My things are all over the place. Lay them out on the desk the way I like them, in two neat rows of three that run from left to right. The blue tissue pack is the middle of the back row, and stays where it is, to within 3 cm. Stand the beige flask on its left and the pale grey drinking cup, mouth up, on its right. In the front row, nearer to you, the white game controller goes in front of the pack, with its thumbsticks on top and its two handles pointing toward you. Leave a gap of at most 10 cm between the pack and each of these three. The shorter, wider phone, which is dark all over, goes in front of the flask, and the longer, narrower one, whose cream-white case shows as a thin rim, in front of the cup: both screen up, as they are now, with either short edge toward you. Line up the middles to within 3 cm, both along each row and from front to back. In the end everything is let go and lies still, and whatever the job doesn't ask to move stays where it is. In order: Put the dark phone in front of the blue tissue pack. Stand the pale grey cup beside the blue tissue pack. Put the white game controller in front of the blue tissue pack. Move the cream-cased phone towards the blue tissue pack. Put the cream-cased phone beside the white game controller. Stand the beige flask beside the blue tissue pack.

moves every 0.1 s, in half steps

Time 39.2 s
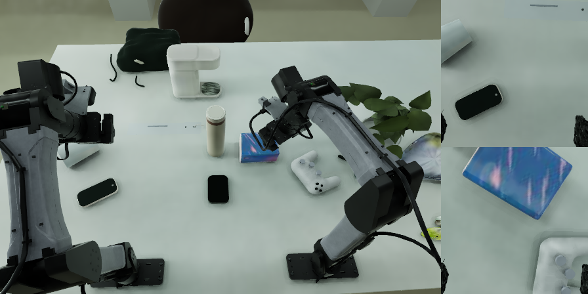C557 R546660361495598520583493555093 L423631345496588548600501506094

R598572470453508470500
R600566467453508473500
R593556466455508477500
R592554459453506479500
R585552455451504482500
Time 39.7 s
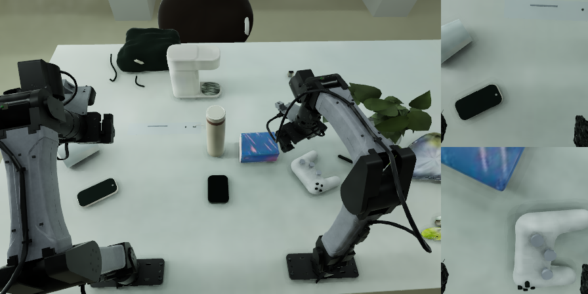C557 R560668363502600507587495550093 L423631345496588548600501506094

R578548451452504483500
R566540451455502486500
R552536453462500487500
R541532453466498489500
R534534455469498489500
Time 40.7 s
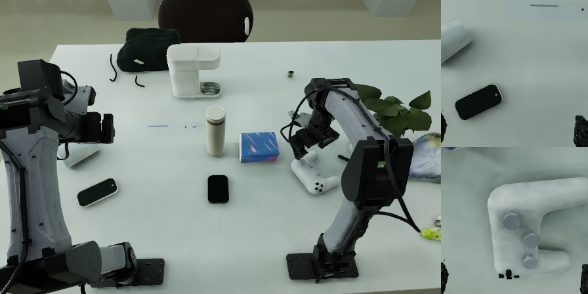C557 R573677360505599491589500546093 L423631345496588548600501506094

R523530469476500490500
R518524470477498492500
R516520470477498492500
R516520470477498492500
R516520470477498492500
R516518470477498492500
R516518470480498492500
R516518470480498492500
R516518470480498492500
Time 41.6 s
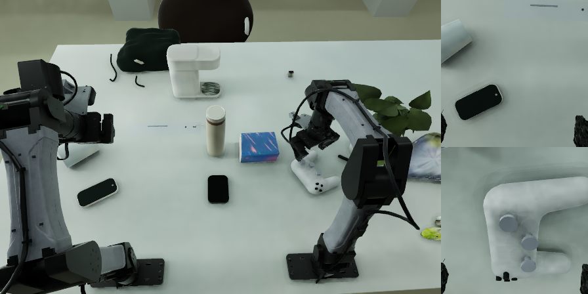C557 R574678360505599490589500546093 L423631345496588548600501506094

R514516469479498490500
R514514469479498490500
R513514470479500493500
R510512470480500494500
R510510470480500494500
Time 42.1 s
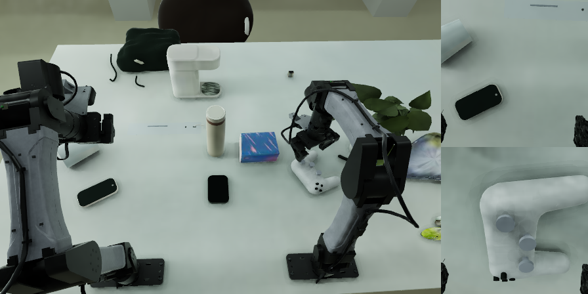C557 R575679360506599489589499546093 L423631345496588548600501506094

R510510470480500494500
R510510470480500494500
R510510470480500494500
R510508470480500494500
R510508470482500496500
R507506470483500494500
R507502470484500496500
R506502472484500496500
R506502472484500496500
R506502472484500496500
R506502472484500496500
R506502472484500496500
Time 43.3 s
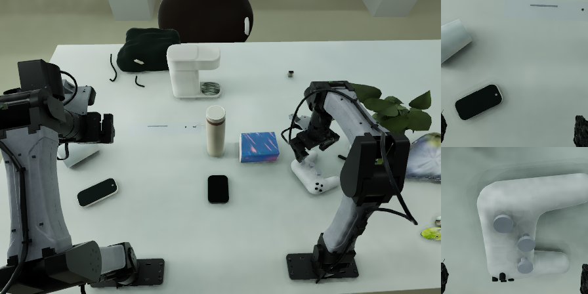C557 R575680360507599487589499546093 L423631345496588548600501506094

R506502472484500496500
R504502473486500497500
R503500480490500499500
R501500487493500499500
R500500492
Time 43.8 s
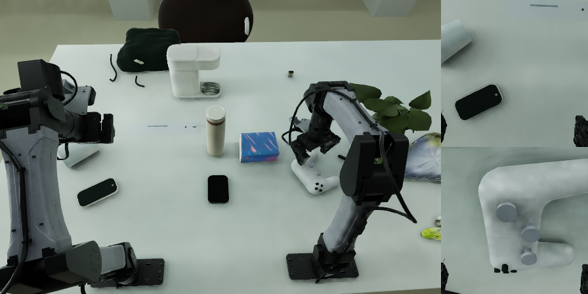C557 R576680357509598482589500546093 L423631345496588548600501506094

R500500494
R500500494
R499500496
hold
hold
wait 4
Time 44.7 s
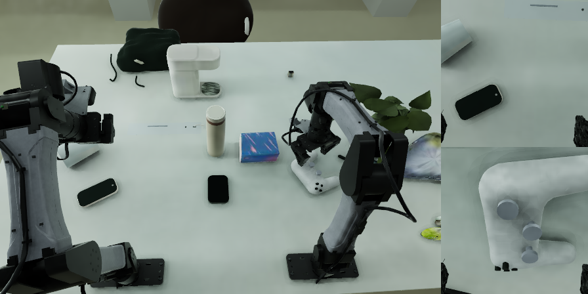C557 R576680357509598481589501546093 L423631345496588548600501506094

hold
hold
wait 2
R504510499506498500500
R507524499511496500500
R510542496511496500500
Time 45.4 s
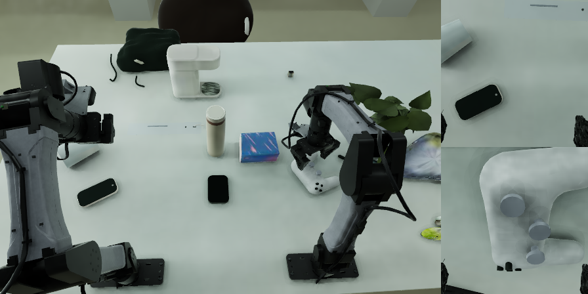C557 R577684353509597476589503546093 L423631345496588548600501506094

R511546506517496500500
R511540517523496500500
R511540523523496500500
R511538525521496501500
R510538527521498501500
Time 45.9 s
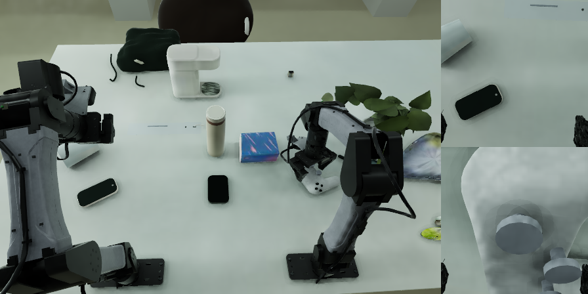C557 R578695350510596475588503547093 L423631345496588548600501506094

R510538524518498501500
R508538523516498501500
R507532521514498500500
R507530521513498501500
R507526518511498500500
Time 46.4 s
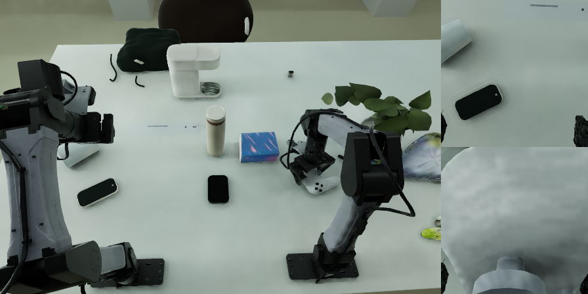C557 R578701350510597478588501547093 L423631345496588548600501506094

R507524518510498501500
R504516516508498503500
R500508514507498504500
R499506513506498503460
R499504513506498503460
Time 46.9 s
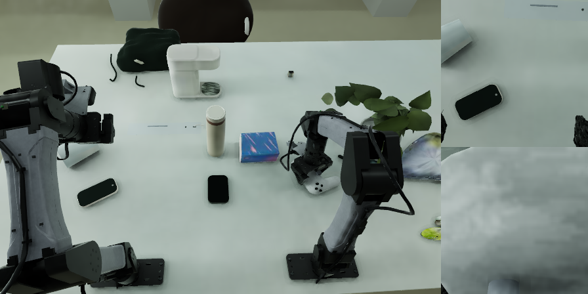C557 R579702350510597478588501547069 L423631345496588548600501506094

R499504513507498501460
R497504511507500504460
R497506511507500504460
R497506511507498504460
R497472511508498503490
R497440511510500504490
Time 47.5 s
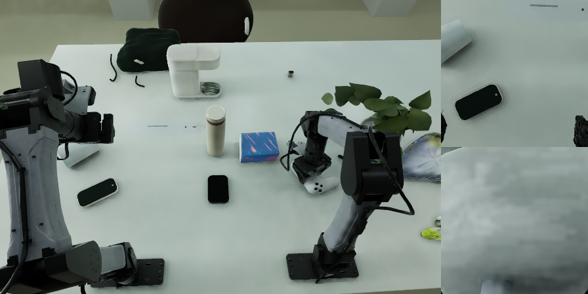C557 R579702350511597478588501547062 L423631345496588548600501506094

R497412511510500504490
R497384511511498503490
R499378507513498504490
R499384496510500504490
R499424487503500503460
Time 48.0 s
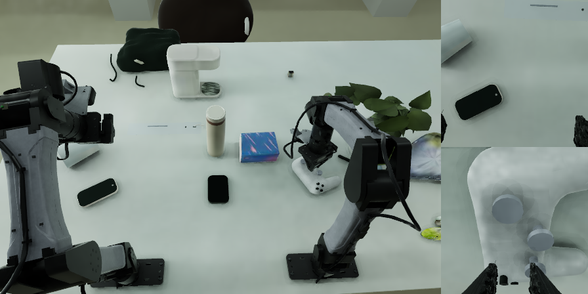C557 R579687352510598482588499547023 L423631345496588548600501506094

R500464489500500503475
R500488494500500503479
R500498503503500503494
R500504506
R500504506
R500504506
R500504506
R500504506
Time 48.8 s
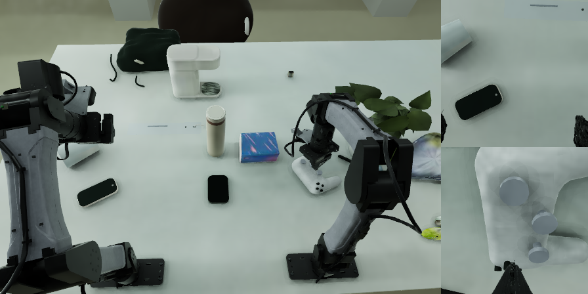C557 R579685351510597480588500547000 L423631345496588548600501506094

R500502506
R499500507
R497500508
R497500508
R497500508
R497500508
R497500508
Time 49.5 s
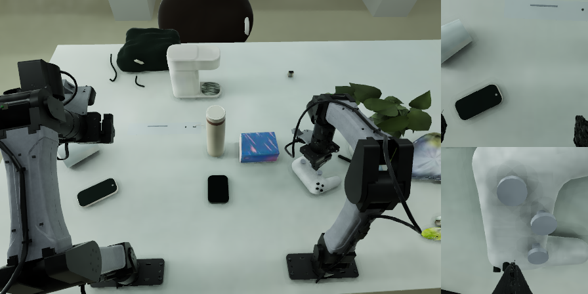C557 R579686351510597480588500547000 L423631345496588548600501506094

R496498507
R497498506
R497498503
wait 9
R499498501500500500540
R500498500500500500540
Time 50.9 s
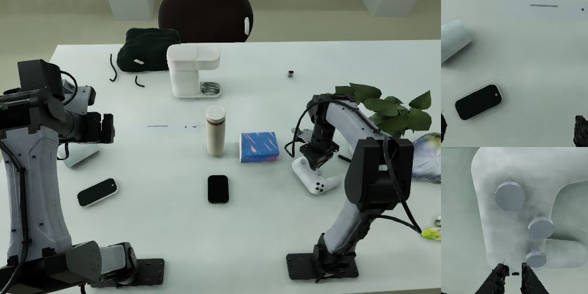C557 R579686351510598481588500547026 L423631345496588548600501506094

R500498500500500500540
R500498500500500500540
R500498500500500500540
R500498500500500500529
R500498500500500500512
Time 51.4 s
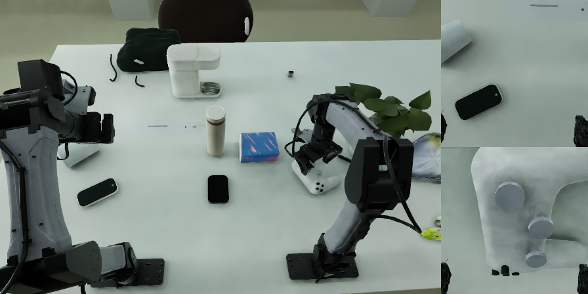C557 R579686351510598481588500547091 L423631345496588548600501506094

R500498500500500500505
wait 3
R500520503
R499542507
R499558507
R499568507
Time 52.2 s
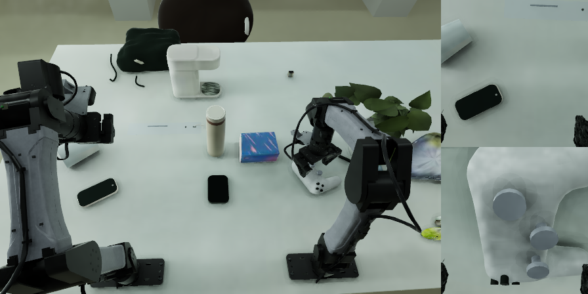C557 R579690351510598482588500547093 L423631345496588548600501506094

R500568508
R499566510
R499550510
R499546510
R499544507
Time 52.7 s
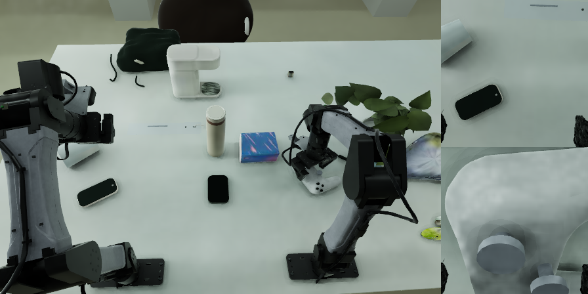C557 R579697352510598483588499547093 L423631345496588548600501506094

R500540503
R500540500
R500536500
R499534499
R500534497
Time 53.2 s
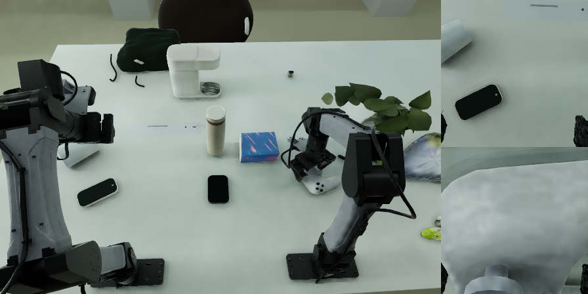C557 R579700353510598483588499547093 L423631345496588548600501506094

R500532497
R499524496
R500516494
R499516493494500500460
R499516493494500500460
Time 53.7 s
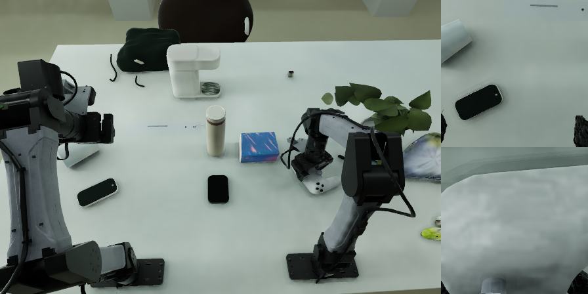C557 R579701353510598483588499547069 L423631345496588548600501506094

R499516493494500500460
R501514493494500500460
R501514493494500500460
R500514494494500500460
R501514493
R500514494
R500514494
R500514494
R500514494
R501514493
R500514494
R500514494
R500514494
R500514494
R500514494
R500514494
R500514494
R500482494497500500490
R500450494
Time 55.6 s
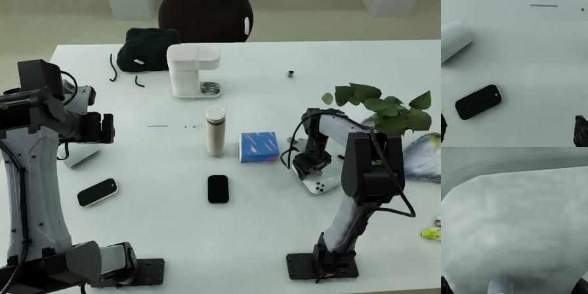C557 R579701353509598483588500547062 L423631345496588548600501506094

R501418493
R501388493
R503378492
R503380480
R504410476
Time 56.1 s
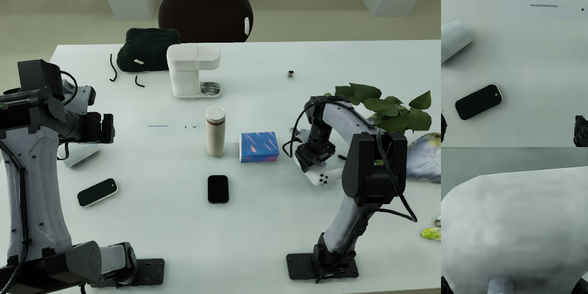C557 R578689355509598482588501547062 L423631345496588548600501506094

R504438476
R504462482
R503472489
R503476492
R503474492
R504474490
R504474490
R503474492
R503474492
R504474490
R503474492
R504474490
R504474490
R503474492
R503474492
R504474490
R504474490
R496470487507508499490
R487464484513516499490
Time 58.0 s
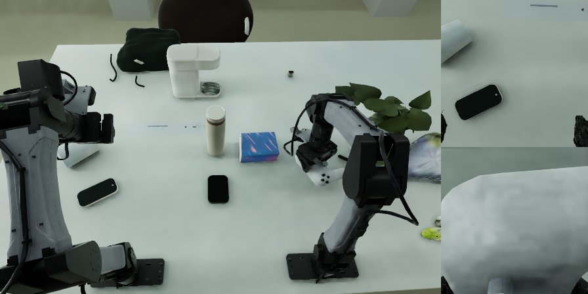C557 R578688353509598480588502547062 L423631345496588548600501506094

R479462484516526499490
R472458489521534499490
R466458489523544500490
R463462483523550500490
R463464477521556499490
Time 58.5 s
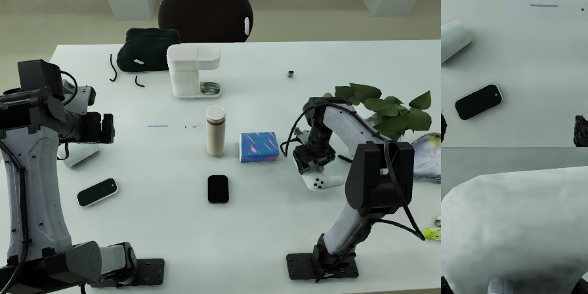C557 R575686350506598483595500531062 L423631345496588548600501506094

R463466475521560499490
R463468475520562500490
R465470473520564500490
R465472473517566500490
R463474472517566500490
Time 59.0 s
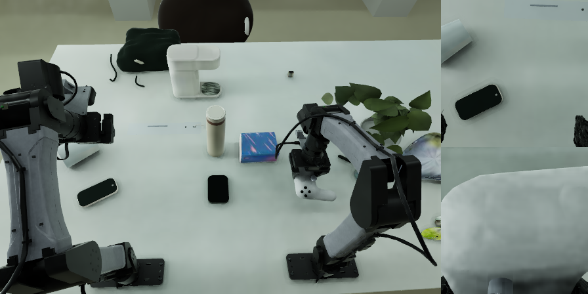C557 R568685342502599486600497496062 L423631345496588548600501506094

R463476472516566501490
R465478470514566503490
R466480472514566503490
R466482472511566503490
R465482476511566503490
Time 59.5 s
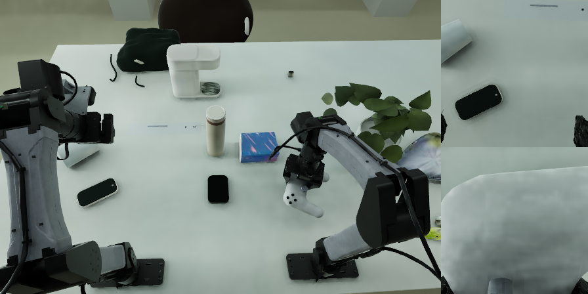C557 R562685336498599487594497465062 L423631345496588548600501506094

R463484477508566503490
R463486483508566503490
R463486486507566504490
R465488496507566504490
R463488503507566504490
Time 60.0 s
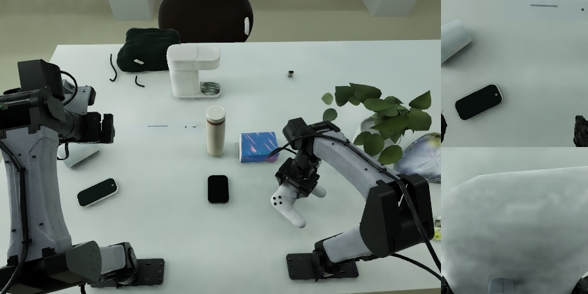C557 R557687331495599487576495435062 L423631345496588548600501506094

R459488516507566504490
R456488527506564506490
R451486541507564507490
R446482557508564508490
R439478569511564511490
